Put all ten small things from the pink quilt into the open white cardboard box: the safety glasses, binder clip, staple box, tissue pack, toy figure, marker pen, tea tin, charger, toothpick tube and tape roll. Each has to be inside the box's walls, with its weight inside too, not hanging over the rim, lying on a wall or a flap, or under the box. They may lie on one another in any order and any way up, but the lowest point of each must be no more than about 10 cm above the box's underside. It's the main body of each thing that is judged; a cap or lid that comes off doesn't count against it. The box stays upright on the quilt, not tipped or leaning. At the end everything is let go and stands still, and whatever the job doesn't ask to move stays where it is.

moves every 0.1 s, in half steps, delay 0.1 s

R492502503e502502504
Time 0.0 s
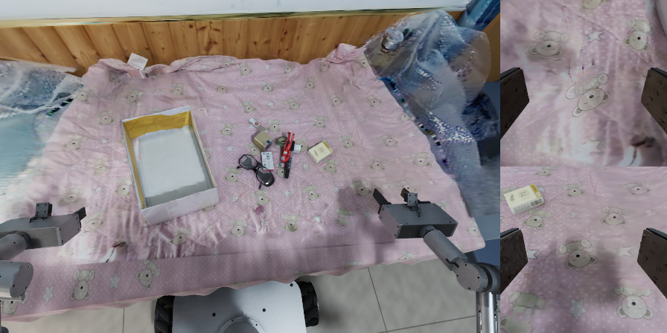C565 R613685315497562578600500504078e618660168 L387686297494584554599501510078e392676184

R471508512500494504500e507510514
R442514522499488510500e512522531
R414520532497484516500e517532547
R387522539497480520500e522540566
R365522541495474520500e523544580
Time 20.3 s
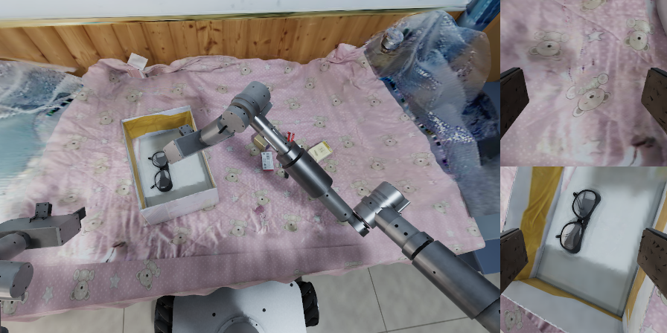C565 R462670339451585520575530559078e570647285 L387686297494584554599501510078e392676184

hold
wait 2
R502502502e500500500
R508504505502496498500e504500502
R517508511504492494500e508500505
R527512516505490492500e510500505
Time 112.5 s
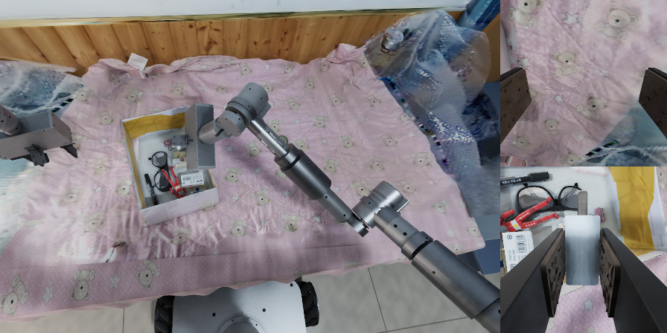C565 R462671342456585530494464593019e569647285 L380672332496600507406499467075e329601254

hold
R493514508e496500498
R479552521e487502489
R464590532498500502500e477504480
R460614529e472506476
R469612520500500498500e473504476
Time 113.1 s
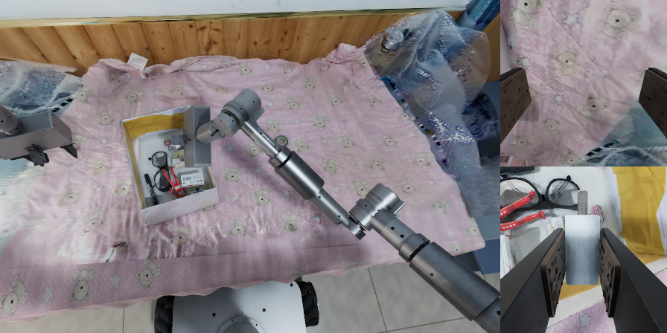C565 R458684349455584530495464593019e567647283 L380672332496600507406499467075e329601254

R481578509e481502485
R492532501e492502493
R498504500
hold
hold
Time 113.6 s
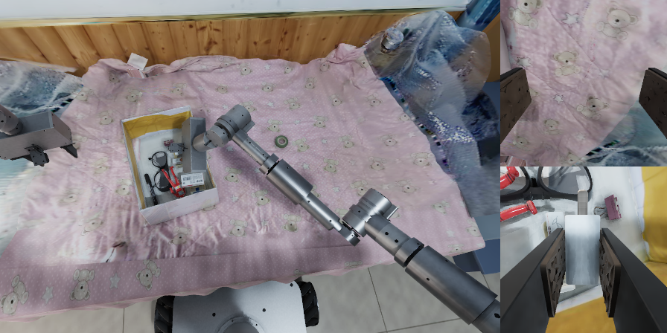C565 R455698351457585530495464593019e564648280 L380672332496600507406499467075e329601254

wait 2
R500512500
R500522500
R500526500
R500526500
R500518500e489508483
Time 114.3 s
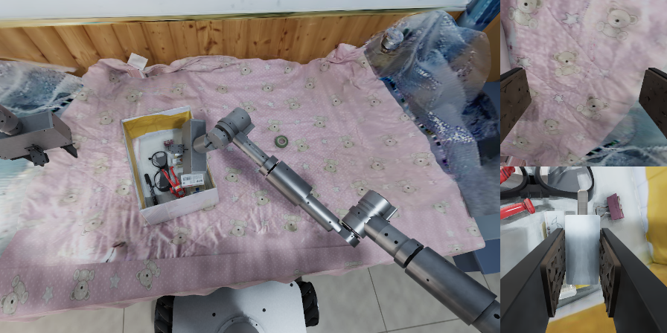C565 R455701352456585530495464593019e564649279 L380672332496600507406499467075e329601254

R500512500e489508481
R498508498498500500515
R500502498500500500515
R500500498500500500505
hold
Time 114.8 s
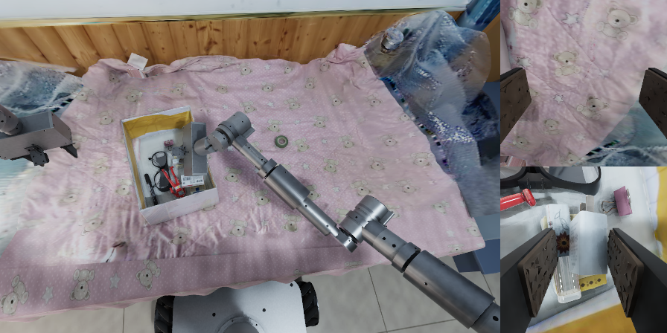C565 R455703351456585530495464593034e562650277 L380672332496600507406499467075e329601254

hold
hold
R500452500
R500402500
R511384491502500502539
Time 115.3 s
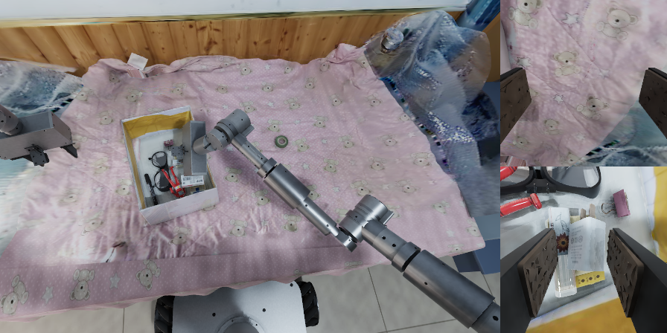C565 R455698350457585529494465593034e562649278 L380672332496600507406499467075e329601254

R527392480502500500539
R534398476500500500521
R534396476e496496498
R534396474e488492497
R530396474
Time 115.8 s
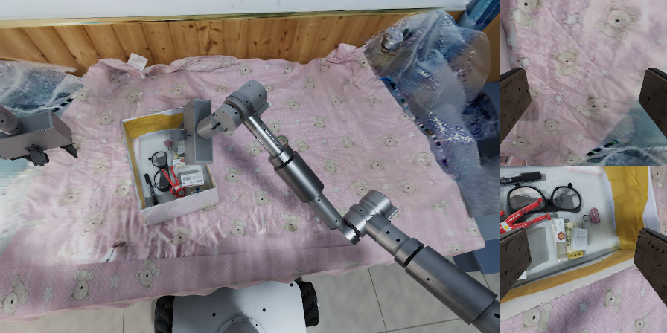C565 R462668346456585530495464593073e563647280 L380672332496600507406499467075e329601254

R517440485
R504482498
hold
hold
hold
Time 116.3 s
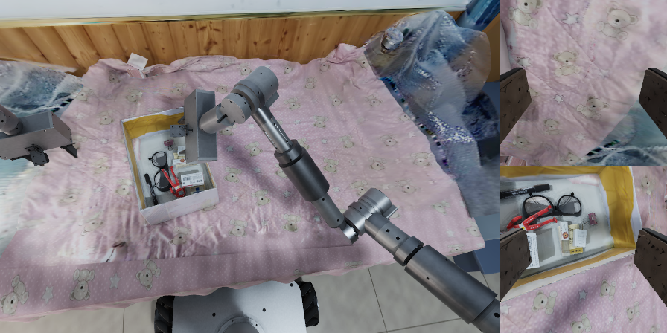C565 R464658341455585530494464593073e564646281 L380672332496600507406499467075e329601254

R530522524494504498500e512504505
R609576585482510493500e545514515
R707640638469518488500e587526526
R779680643461522489500e617534526
R677612576474514494500e575522513
R675604548476514496500e574518509
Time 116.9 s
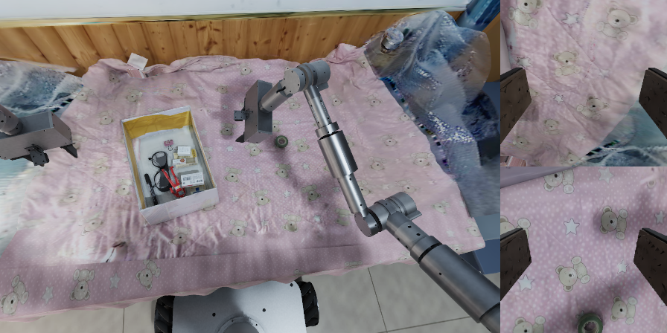C565 R507686367465593515504485599073e579650286 L380672332496600507406499467075e329601254

R708618540474512500500e590522504
R687602526478514501500e580518501
R576538507490506501500e534506500
R512506501
hold
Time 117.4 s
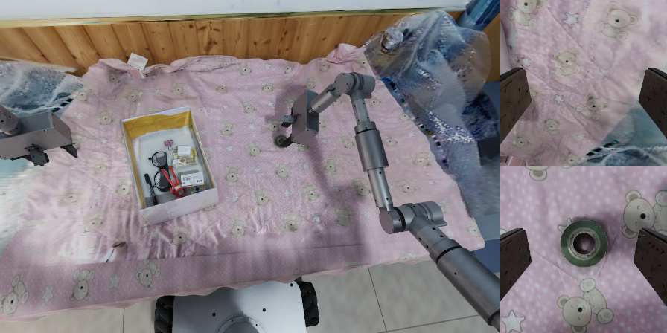C565 R541705374466594503511500599073e595654287 L380672332496600507406499467075e329601254

hold
hold
R498510500
R498522502
R500526502
R500526500
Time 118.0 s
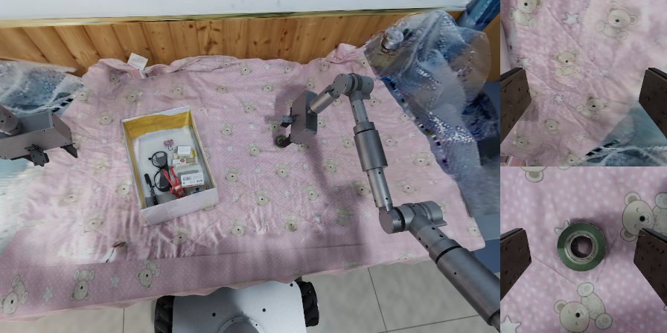C565 R541707374466594504511500599073e594654287 L380672332496600507406499467075e329601254

R500526500
R500528500
R500526500
R500526498
R500520498500500500495
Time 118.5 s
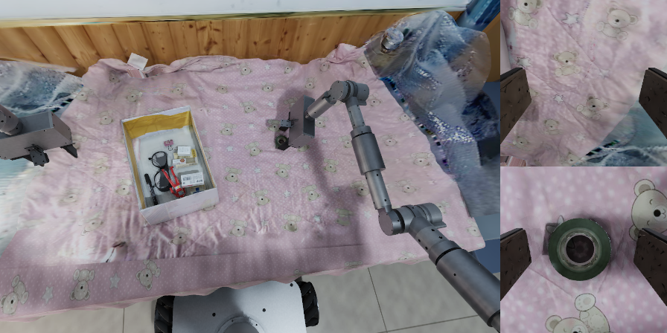C565 R541714375466594504511500599073e594655286 L380672332496600507406499467075e329601254

R500514500500500500495
R500506500500500500492
R500502500500500500492
R500500500500500500492
R500500500500500500492
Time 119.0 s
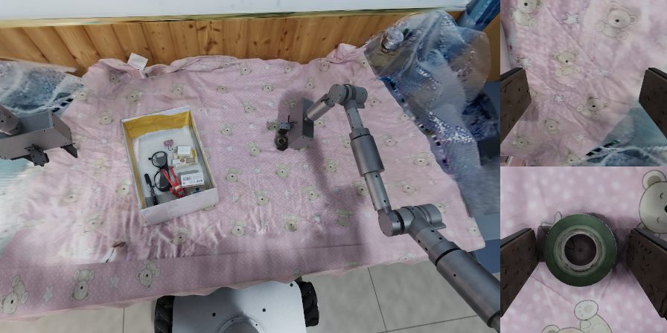C565 R541717374466594504511500599059e594655286 L380672332496600507406499467075e329601254

R500500500500500500492
R500500500500500500492
R498500500500500500492
R500500500500500500492
R500500500500500500492
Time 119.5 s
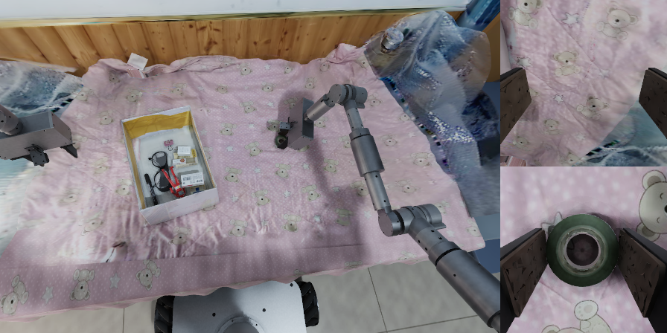C565 R541717374466594504511500599047e594655286 L380672332496600507406499467075e329601254

R500500500500500500495
R500500500500500500495
R500452500500500500506
R500404500
R481388491508484501500
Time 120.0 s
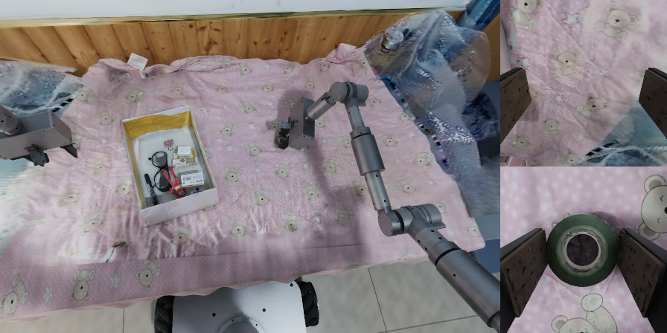C565 R540711373466594502511501599047e594654286 L380672332496600507406499467075e329601254

R463394480514470499500
R446402470510478499500
R436410464504490500500
R433416460
R433416460
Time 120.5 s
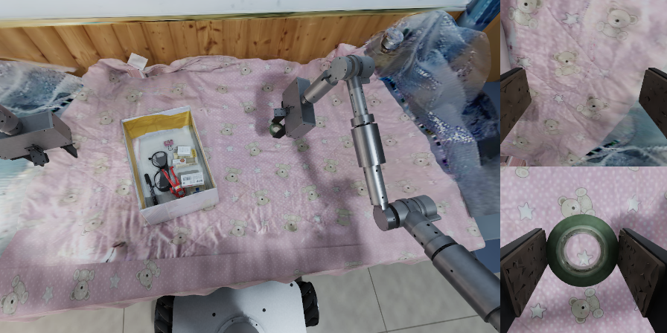C565 R529684367466594504497494600047e589651288 L380672332496600507406499467075e329601254

R459452477
R486486495
hold
hold
hold
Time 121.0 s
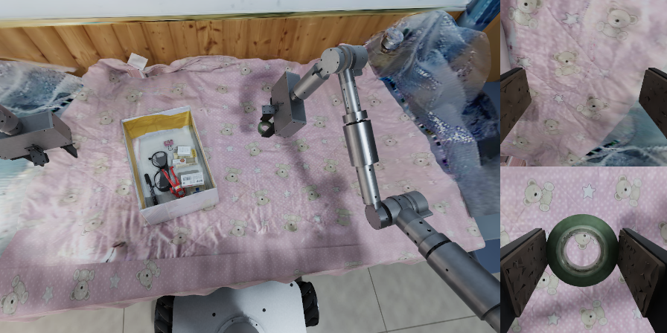C565 R521676362464593504495494600047e582649288 L380672332496600507406499467075e329601254

R467502486e484502493
R383506448e445500480
R296508396e406494464
R259506356e389490453
R285502352e399486449
R361500393e432490463
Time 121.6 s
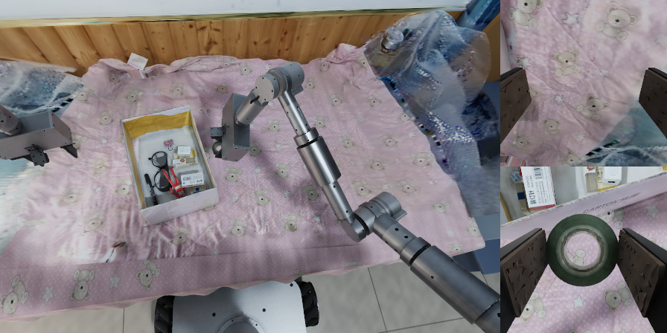C565 R481677340465594504497494600047e567648282 L380672332496600507406499467075e329601254

R443498452e473496484
R491500491
hold
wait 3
R494516498e506504502
R482556493502500500500e521512509
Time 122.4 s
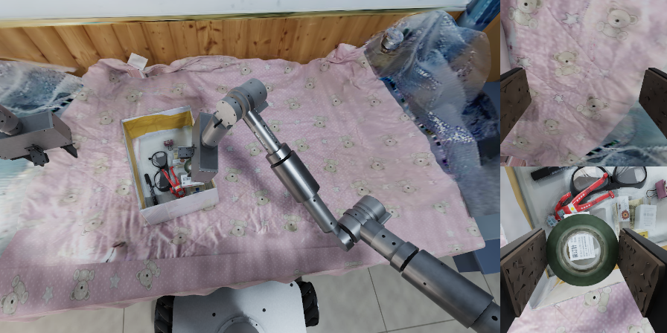C565 R468678330465594504495494600047e560647278 L380672332496600507406499467075e329601254

R481590489e535518512
R491580491e529514512
R500536498e514504505
R500506500
hold
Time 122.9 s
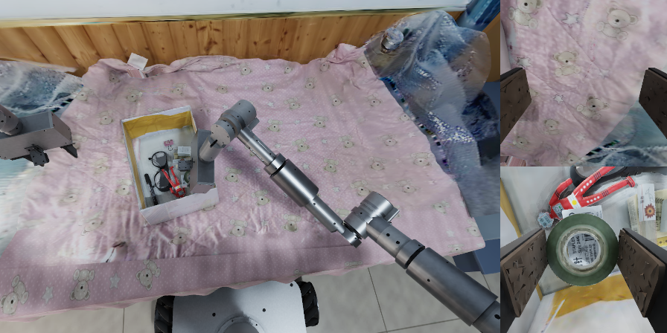C565 R466693328466594505495493600047e565650279 L380672332496600507406499467075e329601254

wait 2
R500512500
R500522500
R502526500
R500526500
R500520500e489508481
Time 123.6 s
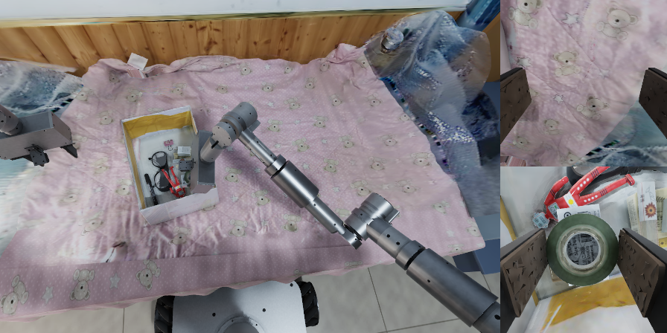C565 R465696329465594505496493600047e566651279 L380672332496600507406499467075e329601254

R500512500e487508481
R498506496498500500514
R500502498498500500514
R500500500500500500505
hold
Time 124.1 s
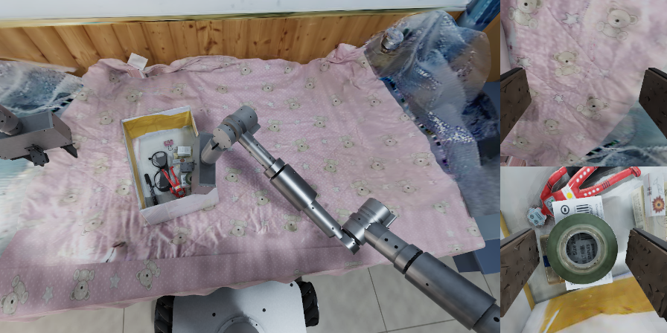C565 R466699329465594505496494600060e564651277 L380672332496600507406499467075e329601254

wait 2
R500464500
R500426500
R498410502
R500412502
R529414490500500500517
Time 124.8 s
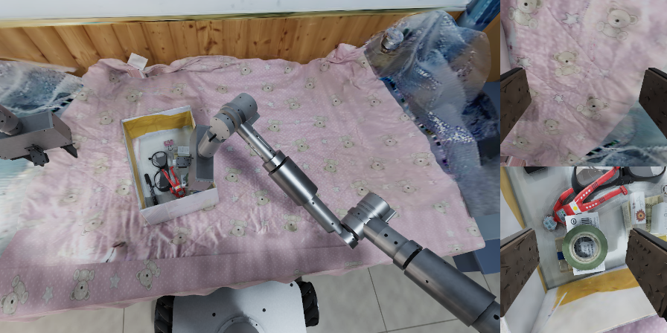C565 R465685328466594504495494600060e563648279 L380672332496600507406499467075e329601254

R554416473500500500517e510512495
R539456485500502500505e505514490
R510490497
hold
hold
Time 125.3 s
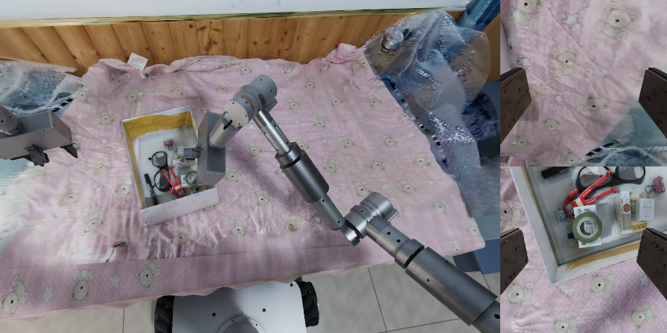C565 R473671326465594505496494600077e564648280 L380672332496600507406499467075e329601254

hold
hold
hold
hold
hold
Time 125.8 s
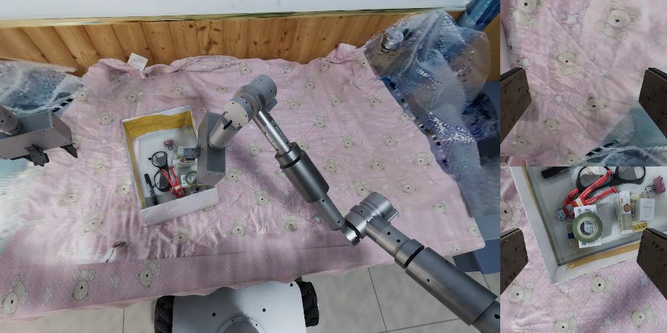C565 R473671326465594505496494600077e564648280 L380672332496600507406499467075e329601254

hold
hold
hold
hold
hold
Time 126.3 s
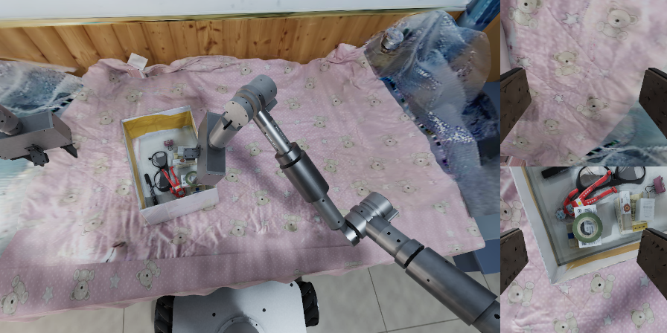C565 R473671326465594505496494600077e564648280 L380672332496600507406499467075e329601254

hold
hold
hold
hold
hold
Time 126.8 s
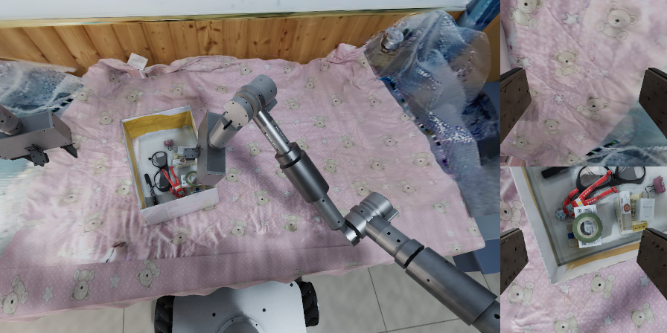C565 R473671326465594505496494600077e564648280 L380672332496600507406499467075e329601254

done
